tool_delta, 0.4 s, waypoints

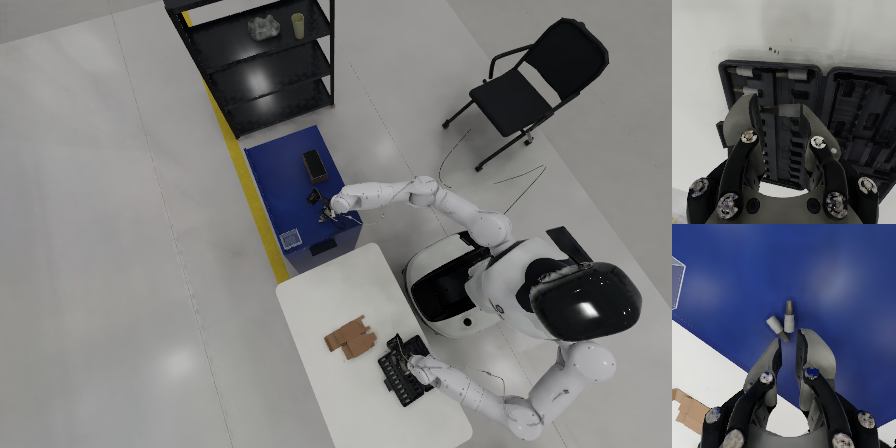R -51 1333 470, -40 92 3, 53 21 82, 13. L 290 1466 -186, -28 96 4, 84 23 49, 32. Camera 1531, 0 95 30, 100 0 0

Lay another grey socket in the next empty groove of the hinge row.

R501500505500500500501 L498503507500500500490
